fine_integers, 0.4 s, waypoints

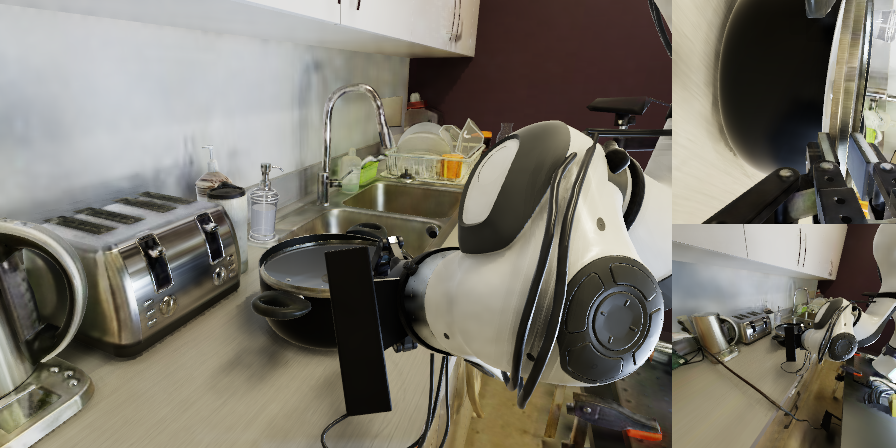R 479 173 132, 61 -68 -41, 27 -30 91, 12. Camera 327 646 396, 38 -87 -33, -92 -40 0
47862,17255,13239,18900,7221,4643,1216

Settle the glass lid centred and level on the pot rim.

47722,17461,13349,18751,7098,4741,4622
